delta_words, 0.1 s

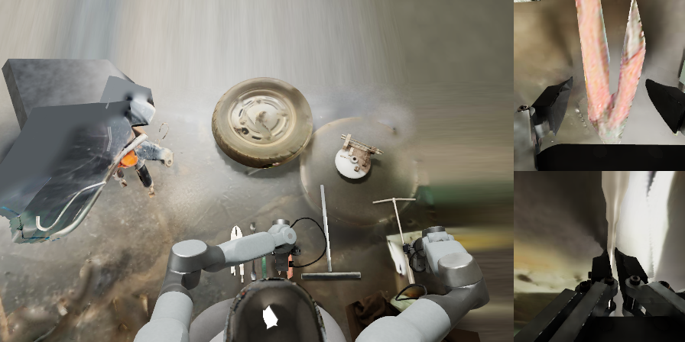R 596 1599 297, -1 99 13, -100 0 -8, 8. L 112 1591 277, 11 99 1, -99 11 3, 75. Camera 1612, 0 93 37, 100 0 0

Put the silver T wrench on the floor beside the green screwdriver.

R tipaway 0 close 8 L left 1 open 1
